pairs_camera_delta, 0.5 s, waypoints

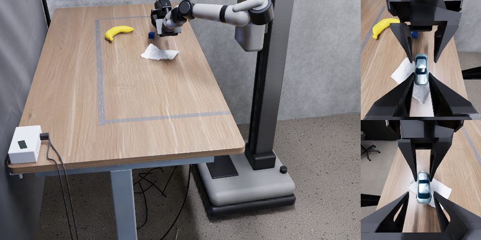R -67 -401 1903, 18 95 -27, -98 13 -17, 55. L -62 -377 1863, -15 16 98, 98 -12 17, 31. Base. Camera 806, 0 -84 -55

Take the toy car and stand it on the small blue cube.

R: position x=-3 y=-1 z=+0 rotation rx=+0.1 ry=+0.1 rz=+0.0 grip=-55 | L: position x=+1 y=-1 z=+1 rotation rx=+0.4 ry=+0.1 rz=-0.4 grip=-31 | base forward=+0 left=+0 turn_left=+0.0
